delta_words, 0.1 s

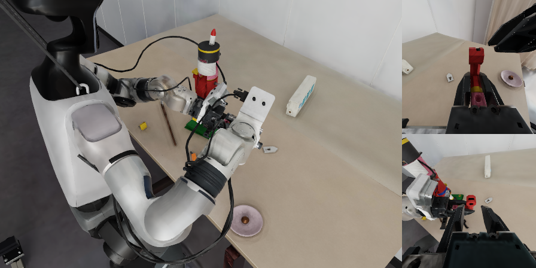R 103 452 512, 22 50 84, 89 25 -38, 32. L 99 506 545, 88 29 -37, -38 -2 -92, 15. Camera 624, 0 69 73, 100 0 0

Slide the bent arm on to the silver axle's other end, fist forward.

R left 3 up 2 near 1 tipaway 0 open 1 L right 0 close 12
